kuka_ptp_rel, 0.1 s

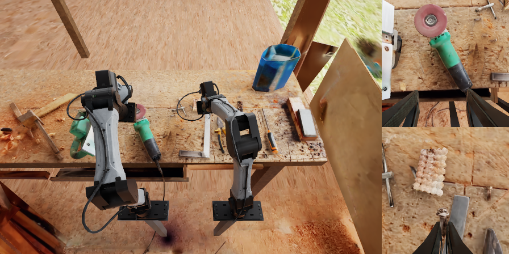R joints 16 115 85 -27 4 6, 489 -71 87, 55 9 -83, 16 -99 0, 8. L joints 12 78 98 -84 5 11, 278 243 300, 45 1 -89, -1 -100 -1, 51. Camera -184 4 918, 56 0 -83, 0 -100 1

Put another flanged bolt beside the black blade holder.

R: PTP_REL {A1 -3.22, A2 1.53, A3 0.56, A4 1.67, A5 -1.65, A6 -2.17}
R: GRIP(0.0)
L: GRIP(51.3)
